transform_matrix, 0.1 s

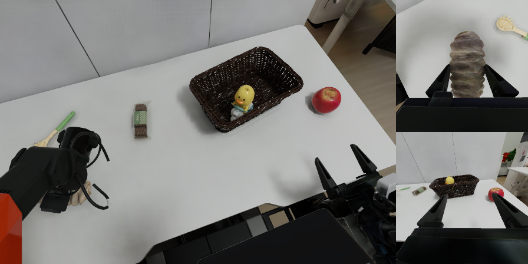R 114 -331 154, 100 0 7, 0 -100 -3, 92. L 287 314 75, 25 52 -82, 90 -43 0, 67. Camera 41 31 677, 41 -15 -90, -34 -94 0
right matrix: -0.069 -0.002 0.998 0.114 -0.032 -0.999 -0.004 -0.331 0.997 -0.032 0.069 0.154; gripper: 0.092
left matrix: 0.347 0.905 0.246 0.287 0.739 -0.426 0.522 0.314 0.577 0.001 -0.816 0.075; gripper: 0.067

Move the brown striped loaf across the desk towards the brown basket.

left matrix: 0.423 0.855 0.300 0.283 0.699 -0.518 0.493 0.277 0.577 0.001 -0.817 0.073; gripper: 0.026
